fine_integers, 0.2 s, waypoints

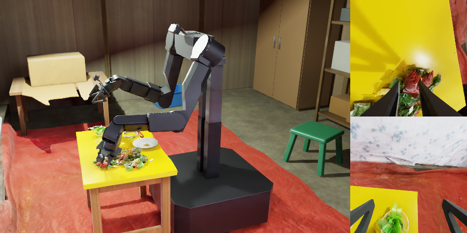R 613 -260 222, 85 -6 -53, 1 -99 13, 99. L 630 198 39, 20 -28 -94, 77 -54 33, 29. Base. Camera 835 1692 807, -33 -88 -34, -94 35 0
61346,-25997,22219,26537,1028,14672,9939,63028,19778,3870,24899,12623,788,2871,0,0,0

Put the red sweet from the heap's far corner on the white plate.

61375,-26006,22193,26547,1017,14661,9939,63067,19499,3338,24897,12606,742,2779,0,0,-2
